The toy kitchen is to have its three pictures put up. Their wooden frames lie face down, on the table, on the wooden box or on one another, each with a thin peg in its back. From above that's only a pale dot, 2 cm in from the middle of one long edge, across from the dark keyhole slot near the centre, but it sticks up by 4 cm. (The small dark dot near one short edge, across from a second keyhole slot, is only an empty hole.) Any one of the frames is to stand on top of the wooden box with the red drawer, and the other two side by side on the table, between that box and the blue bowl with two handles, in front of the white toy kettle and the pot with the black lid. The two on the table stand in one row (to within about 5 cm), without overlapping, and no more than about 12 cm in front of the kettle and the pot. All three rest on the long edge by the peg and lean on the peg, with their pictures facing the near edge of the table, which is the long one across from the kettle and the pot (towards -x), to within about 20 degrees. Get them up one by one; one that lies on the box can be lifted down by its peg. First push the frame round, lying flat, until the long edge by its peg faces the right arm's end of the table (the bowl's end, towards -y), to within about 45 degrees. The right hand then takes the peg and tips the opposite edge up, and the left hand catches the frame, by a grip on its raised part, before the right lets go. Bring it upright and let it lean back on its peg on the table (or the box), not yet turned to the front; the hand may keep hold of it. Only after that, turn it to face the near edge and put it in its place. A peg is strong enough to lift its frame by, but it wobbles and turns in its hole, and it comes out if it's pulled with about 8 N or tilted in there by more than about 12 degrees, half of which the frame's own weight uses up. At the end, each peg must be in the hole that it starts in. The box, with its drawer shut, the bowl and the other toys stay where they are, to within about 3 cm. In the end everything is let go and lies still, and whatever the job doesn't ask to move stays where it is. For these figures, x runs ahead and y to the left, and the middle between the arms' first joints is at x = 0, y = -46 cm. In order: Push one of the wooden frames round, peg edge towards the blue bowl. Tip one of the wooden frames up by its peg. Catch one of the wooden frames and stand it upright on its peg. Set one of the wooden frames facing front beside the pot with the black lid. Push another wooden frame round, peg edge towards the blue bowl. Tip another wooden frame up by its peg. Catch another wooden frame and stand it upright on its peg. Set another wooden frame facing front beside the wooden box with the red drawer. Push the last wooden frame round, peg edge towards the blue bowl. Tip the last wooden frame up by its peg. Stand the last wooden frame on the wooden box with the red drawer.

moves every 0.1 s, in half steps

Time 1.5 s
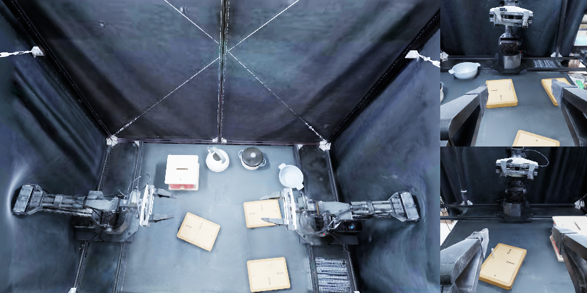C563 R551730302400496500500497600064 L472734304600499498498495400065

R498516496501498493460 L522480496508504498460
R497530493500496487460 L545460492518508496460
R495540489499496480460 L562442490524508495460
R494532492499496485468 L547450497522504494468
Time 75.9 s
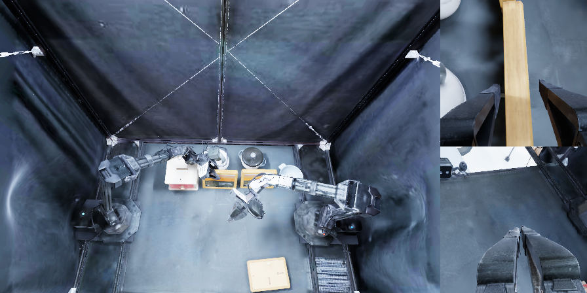C563 R522749293434543438425454547000 L514786354572565476498467406039

hold
hold
hold
hold
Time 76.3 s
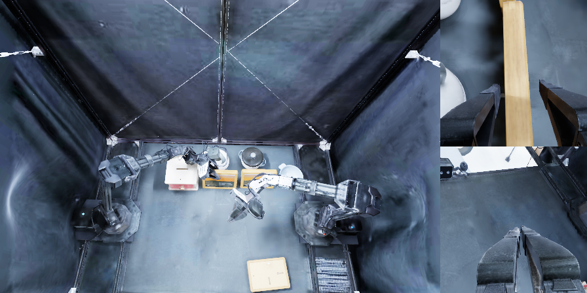C563 R522749292435543438425454547000 L514786354572565476498467406039

hold
R509504491501500493500 L495474509
R521510479501500488500 L493444519
R528514471499500485500 L493416532
R521514474499498489500 L496432529
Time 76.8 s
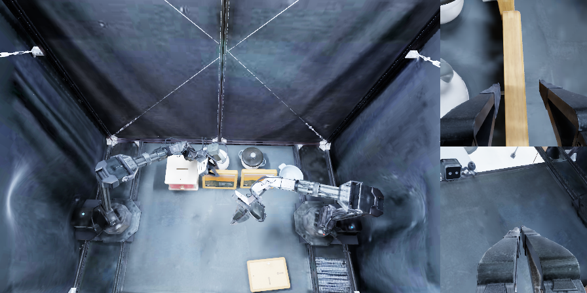C563 R524750290436546438423458548000 L513780356571566474498465406039

R529518473499498485500 L502444495511510499500
R540524467501500479500 L507454459517522503500
R547526460502498477500 L521466432521530503500
R546528462503498479500 L531488416521532503500
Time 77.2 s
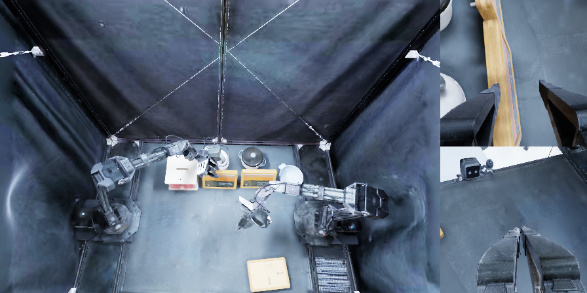C563 R530753285442552438419467548000 L512774353567570473490472404039

R537524471503500483500 L530496428517526503500
R536524474503502483500 L536498436520526499500
R541526474502502481500 L544498439521528497500
R536524478503500483500 L544500448519524498500
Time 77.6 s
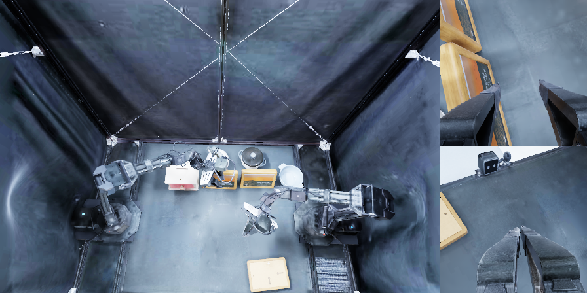C563 R537757280447558439416476549000 L517775340561574470475483405039

R538526477504500485500 L547508442517526498500
R541528480505502482500 L550510438518528496500
R539528479506502484500 L547512442516526497500
R538530482506502484500 L548510439516524497500
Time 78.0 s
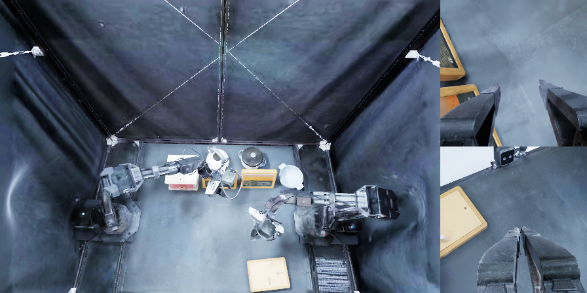C563 R545761276452565440415484550000 L525777329556576468458493410039

R540530485506504484500 L550512434518526496500
R538528486506504484500 L550512434517526494500
R540528485506504484500 L548512430517526494500
R540532487507504483500 L548512430517524494500
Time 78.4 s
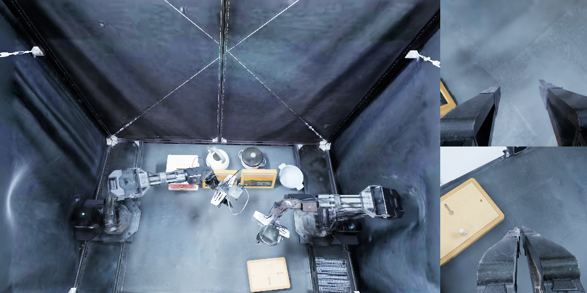C563 R552764274457570443416491553000 L532780318553578467444503417039

R540532490507504483500 L550508429516524492500
R539532492508504485500 L549508423516526492500
R539530492509506487500 L547508422516526492500
R539532494509506487500 L547508422515526490500
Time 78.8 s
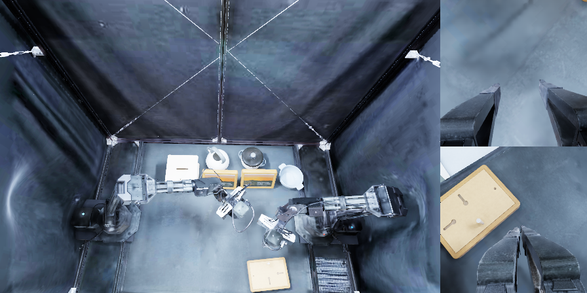C563 R559769272461576447417496556000 L539782305551580467432513427039

R527524496506502490500 L533504444510516493500
R524524499506504490500 L533502444509516491500
R527526500508506489500 L537500438511518490500
R533532500510506489500 L542504426513522489500
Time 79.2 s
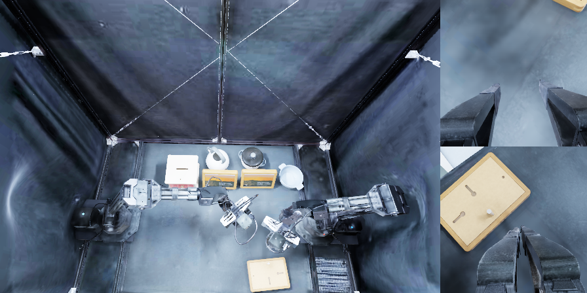C563 R564772272463579451419499559000 L544784296550580467426520436039

R523524498507502492500 L530502437510516493500
R522524500507504492500 L531500436509516491500
R524526504507506492500 L534500433510518489500
R528530502509506491500 L539504424512520488500
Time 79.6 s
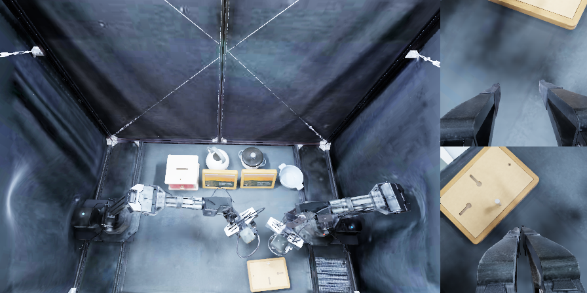C563 R568775272465582454421501562000 L548785287550580466421526445039

R519524502508504494500 L528498438508514489500
R519522502508504494500 L528498433508516489500
R520524504508506494500 L531498432507516488500
R524528504510508493500 L538500422508518485500
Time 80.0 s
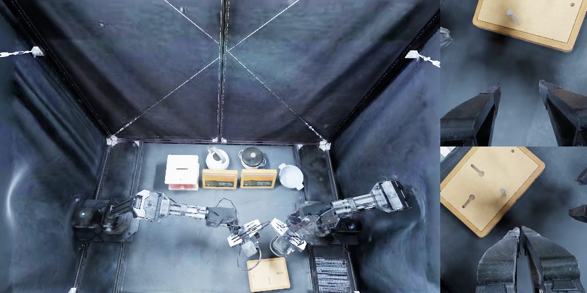C563 R572778272466585459425502566000 L553787275551579465417534456039

R515520504506504495500 L527494436506514488500
R514522502508502494500 L523496433506514488500
R514524506508506494500 L527494427506516486500
R518524505509506496500 L532498418508518485500
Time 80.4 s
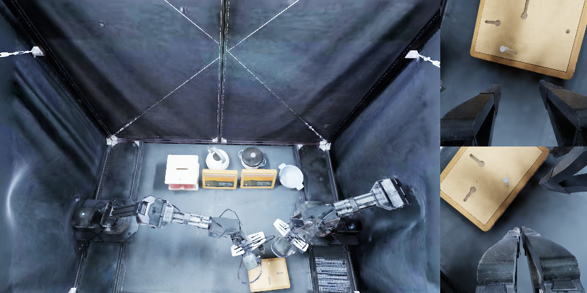C563 R575781272468587463428503569000 L557788264552578464415541466039

R511518504508504498500 L522494436506512488500
R506518504508504498500 L520492431505512487500
R506520504509504496500 L524492426506514484500
R508522503509506496500 L528494415507516481500
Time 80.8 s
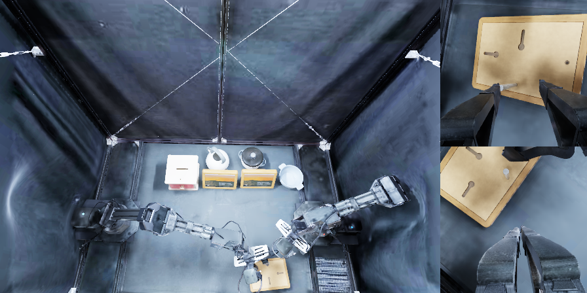C563 R577784273468589467431502573000 L560790253554576463416548475039

R505518502507504497500 L520494435505512487500
R502518499507502497500 L514492429503512488500
R497520499509504496500 L517492425504512485500
R496520497511504495500 L521492419505514482500
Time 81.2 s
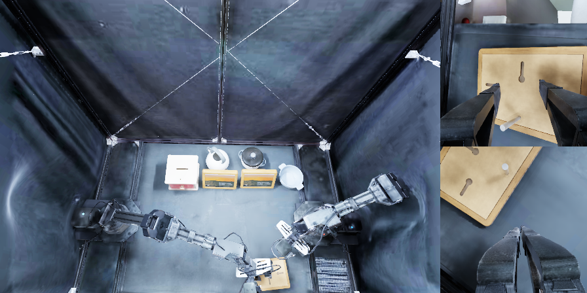C563 R578786272469590471434501575000 L563791242556573461417554484039

R496516497510502497500 L514488433502512486500
R489512492508500498500 L509486436500510487500
R483512488508498498500 L511486448500508487500
R478508486505500497500 L511486453500506487500
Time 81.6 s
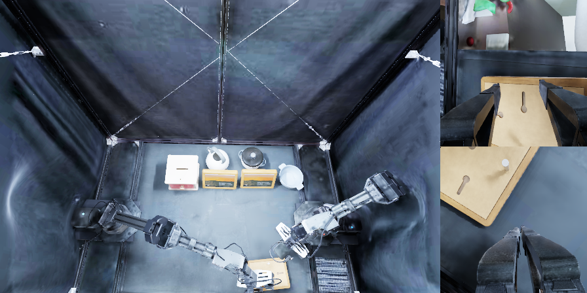C563 R578788272471592475435501576000 L564792233557571459419558490039

R478504486504500500500 L509484458499506489500
R479502488504498500500 L507482459499506489500
R480500490 L506484466498504492500
R481500489504498500500 L505484469498502492500
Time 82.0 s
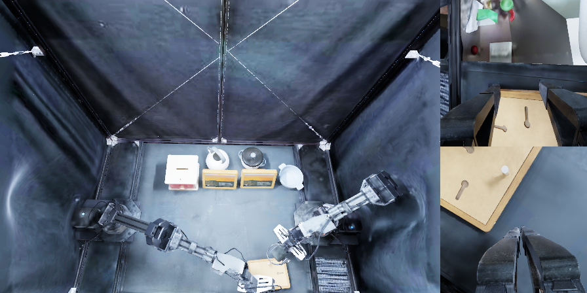C563 R576790270473593477436501577000 L565793228558569458422562494039

R481500489 L506480471498502492500
R484500490 L505482469498502492500
R482500491 L507480472498502492500
R483498493 L504480476497502495500
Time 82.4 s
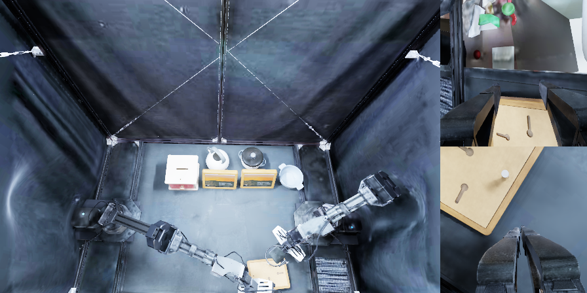C563 R576791269474594478436501577000 L565793225559568457423564496039

R486498494 L502482481
R488496493 L502482490
R488496493 L502480486
R486496494 L502482490
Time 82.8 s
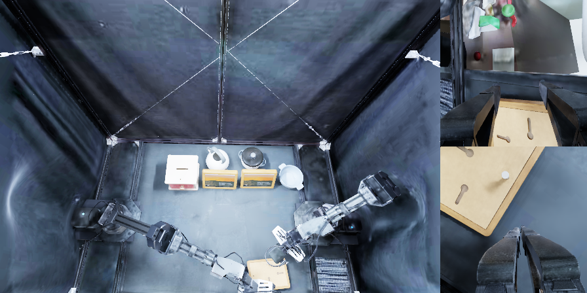C563 R575791269474594478436500577000 L565793224559568457423564496039

R487496495 L500482487
R491498495 L501482488
R495498498 L503484492
L503488496
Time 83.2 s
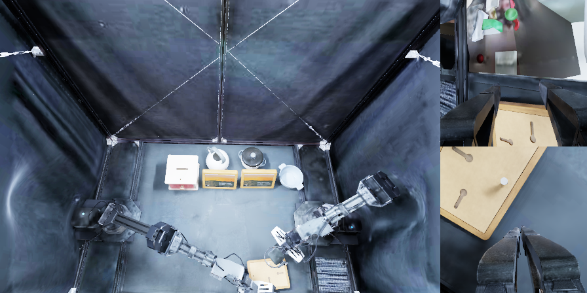C563 R574790269473594478435499576000 L565791223560567456424565495039

L501492502
hold
hold
R500506500 L499508503500500500460
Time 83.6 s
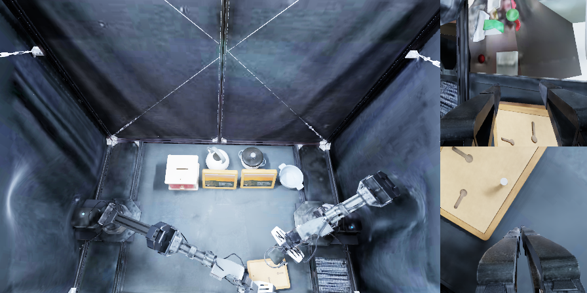C563 R574790269473594478435499576000 L565791223560567456424565495033

R501512497 L500512500500500500460
R502522499 L498522501500500500474
R504530500 L498530501500500500494
R507546505 L496548502
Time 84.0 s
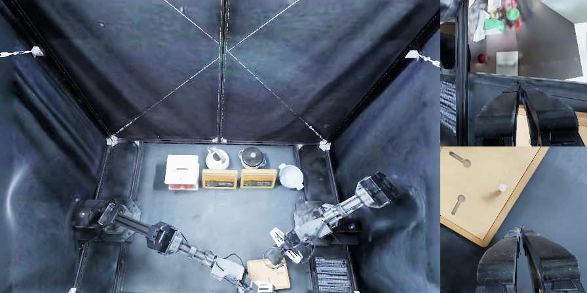C563 R573793268472593477436499577000 L566793223561566456425566494000

R509558505 L496556502
R510564506 L495570503
R510564506 L494578501
R511544508 L495562503
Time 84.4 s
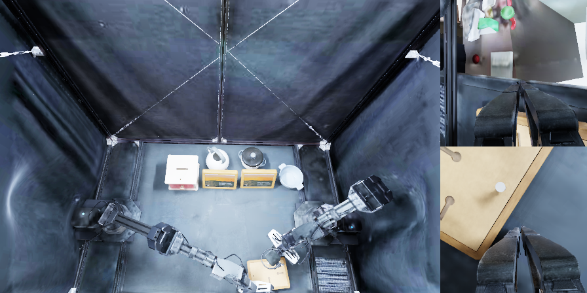C563 R572802267472593477435499576000 L566800222562565456426567494000

R512524507 L495540503
R510510506 L496526506
R512510507 L495522503
R512508507 L495522504
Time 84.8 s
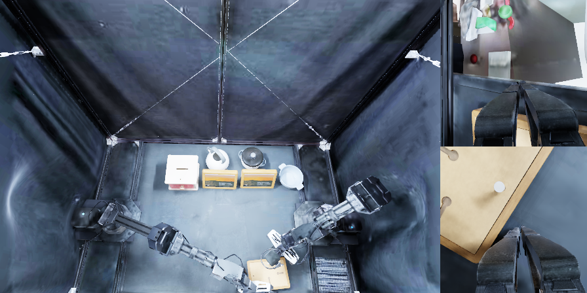C563 R573803268472593477435499576000 L566802222562565456425566494000

R512508507 L495522504
R509506505 L495518504
R504504505 L496510502
R522502490502492499500 L482506518
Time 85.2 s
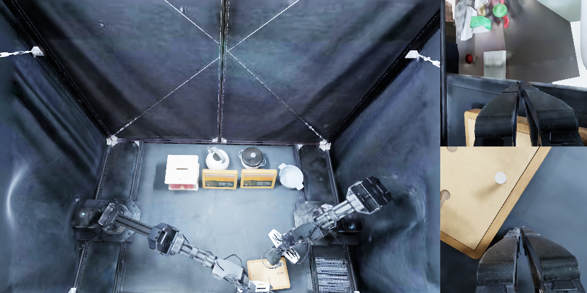C563 R574804268473594478435499576000 L565806223560567456424565495000

R537500475502486499500 L463502529
R543498466502490499500 L463480538
R542500467 L466480545
R534500466500500500500 L474482552
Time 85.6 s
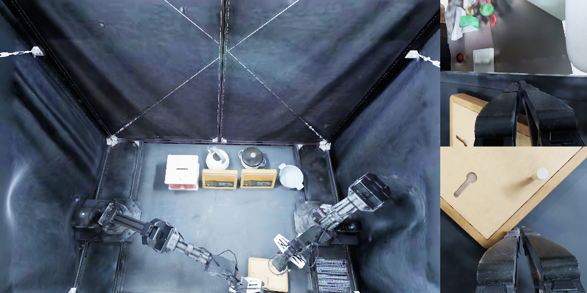C563 R581804263475594477433500574000 L557807226559567455424565497000

R531500463 L481482558497492499500
R523498460501500502500 L484480554497492499500
R519498457501502502500 L486480553499492498500
R513498454499502503500 L489480550499490498500
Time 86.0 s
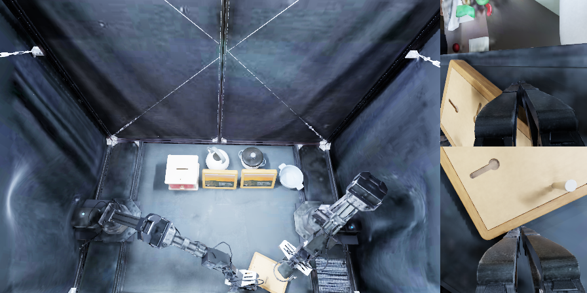C563 R586805257475594478435500576000 L553807233560567456424565495000

R506494448499502503500 L490480549499490498500
R498492445499506503500 L495478549499490498500
R497492444499508503500 L497480555499490498500
R493492444497510504500 L503480556498488496500
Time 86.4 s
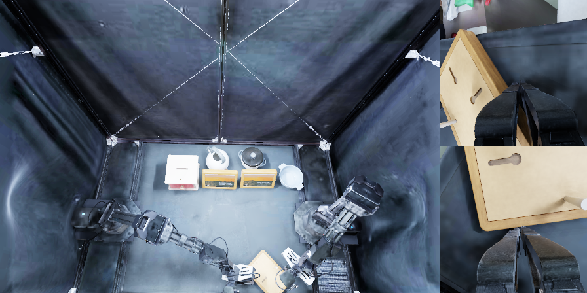C563 R588805249474594480439500579000 L550807239561568459424564492000

R491492444497512504500 L505482557498486496500
R485490445498516505500 L512480557496486497500
R481492447500518504500 L513480554499488498500
R477490447499518503500 L518480551499490498500
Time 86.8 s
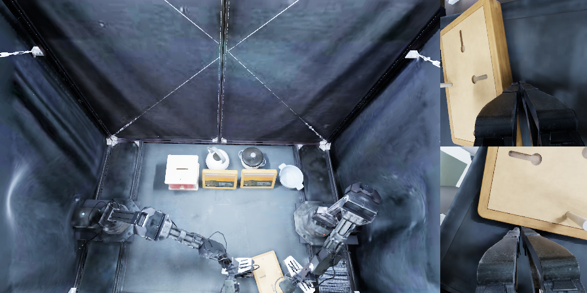C563 R586805241472594483448500586000 L550807246563568462424564488000

R474492450499520503500 L523480551498488496500
R477462467497516504500 L518442538500492496500
R485432483498508505500 L514406524499498494500
R482418509495508509500 L521390507505510487500
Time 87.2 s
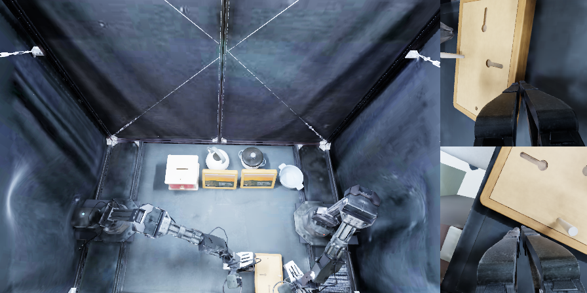C563 R584800238470594486456499590000 L552801251565567464425564486000

R476420525492512511500 L531392496509520478500
R474442528492512511500 L532418493507518479500
R476464529495510509500 L528436498504512485500
R484480526496508506500 L522448500501508488500
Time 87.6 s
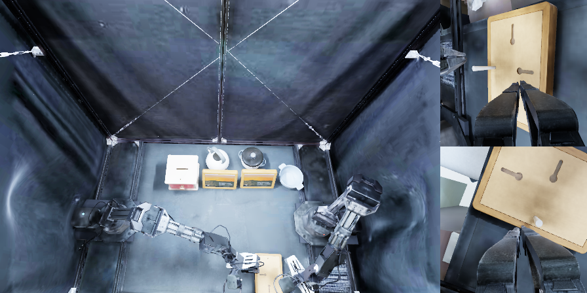C563 R581791242464592485461500592000 L555792249566564460430571497000

R486484522498508505500 L519458502501506488500
R488486517498506505500 L518460500500504491500
R487488515498506505500 L518462500500504491500
R487488515498506505500 L516464501500504491500
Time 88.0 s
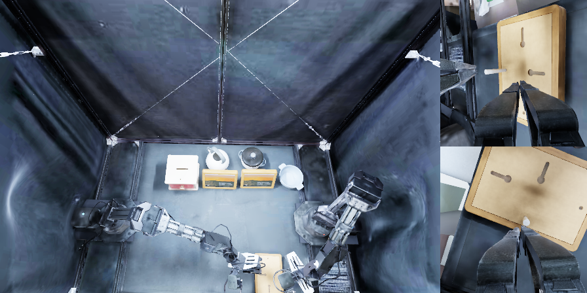C563 R580790245462591485464500593000 L557789248567562459432574501000

R488488517498506505500 L515468504500504491500
R490490511 L513472505499502494500
R493494508 L511476504
R493494503 L511478504
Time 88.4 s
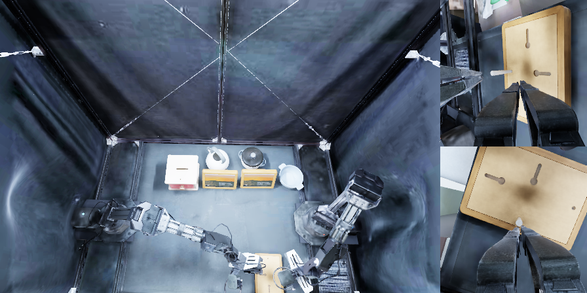C563 R579789247461591485465500594000 L557787248567561458434575502000

R493496503 L509478505
R495496503 L510478506
R493496503 L509480505
R496494500 L507484505
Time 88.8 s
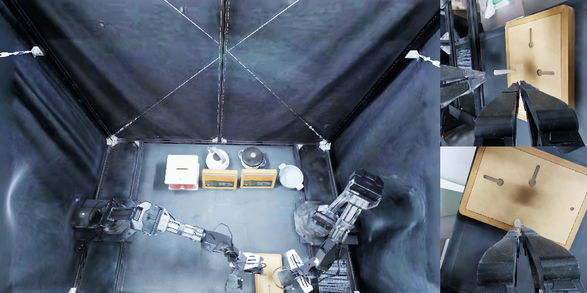C563 R579789247460591485465500594000 L558786248568560458434575502000

L504492503
L503494501
L501494497
L500494500
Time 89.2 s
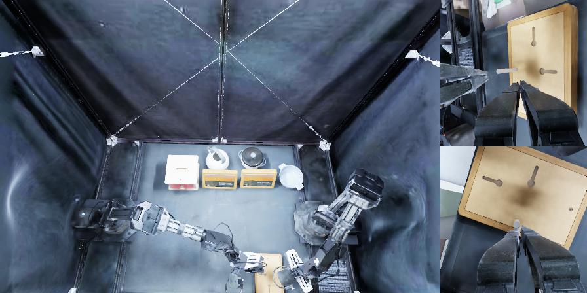C563 R578788247460590485466500594000 L558785249568560458435576502000

L500496500
L499494498
hold
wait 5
R499500498500500500540 L500500500500500500540
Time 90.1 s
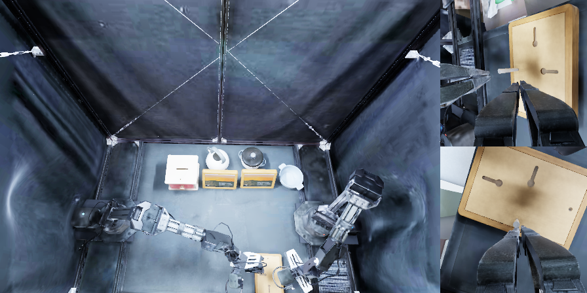C563 R578788247460590485466500594000 L558785249568560458435576502000

R500500500500500500540 L500502500500500500540
R499500498500500500530 L500504500500500500540
R499500498500500500510 L500502500500500500535
L500502500500500500521
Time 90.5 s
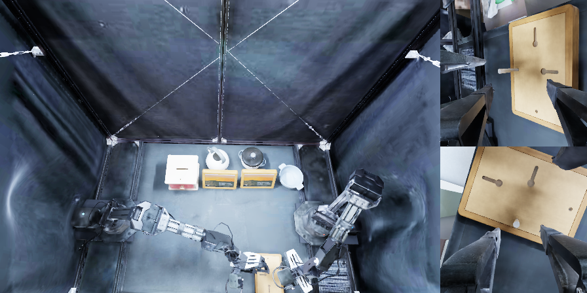C563 R578788247460590485466500594039 L558785249568560458435576501059

L500500500500500500509
hold
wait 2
R501512497500502500500
R503524496500506500500
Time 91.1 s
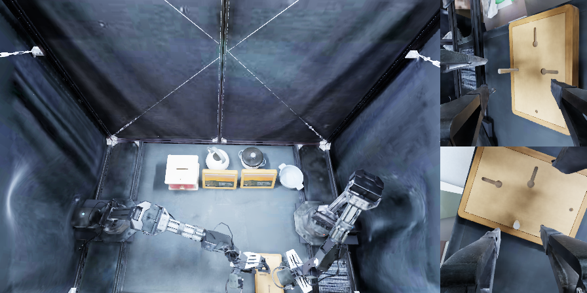C563 R578789247459590486468500595039 L558785249568560458435576501064

R501530497
R502538499
R504540503
R503536505
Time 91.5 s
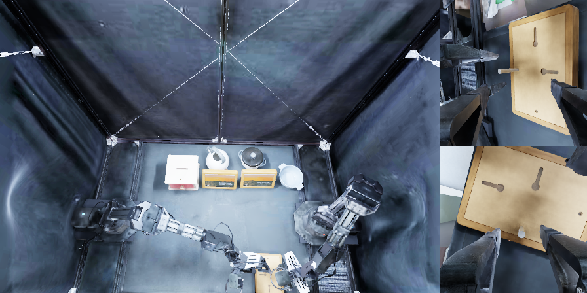C563 R577793246459590486469501595039 L558785249568560458435576501064

R503530507
R504522509
R504520509
R503524512
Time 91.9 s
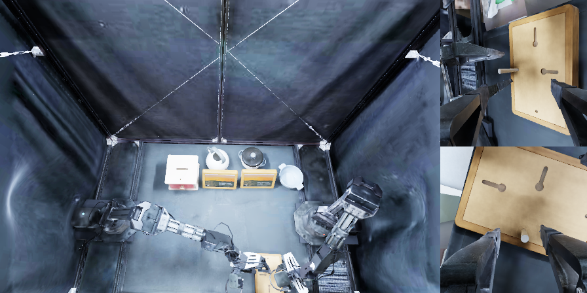C563 R577796245459590485468501595039 L558785249568560458435576501064

R503524510
R503524510
R504518509
R503514512
